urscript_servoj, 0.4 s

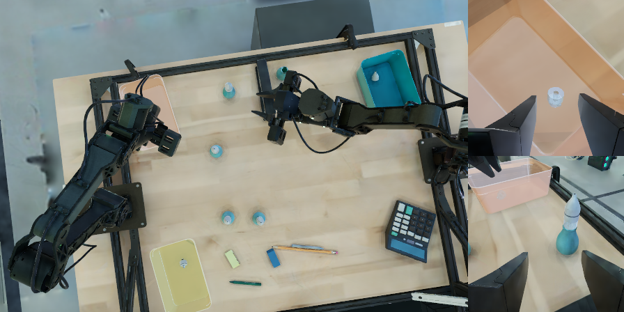R joints -22 118 59 35 2 1, 220 36 89, 39 82 -42, 90 -43 0, 43. L joints 59 66 34 -33 1 2, 209 322 79, 34 -22 -91, -57 -82 -1, 33. Camera 34 131 1009, 6 -1 -100, -15 -99 0
servoj([-0.3822, 2.0639, 1.0343, 0.6049, 0.0285, 0.0102]) # right
rq_move(118) # right
servoj([1.0218, 1.1582, 0.5881, -0.5836, 0.0115, 0.0398]) # left
rq_move(150) # left

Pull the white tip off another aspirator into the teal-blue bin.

servoj([-0.1499, 2.1767, 1.1931, 0.6108, 0.0138, 0.0006]) # right
rq_move(119) # right
rq_move(149) # left
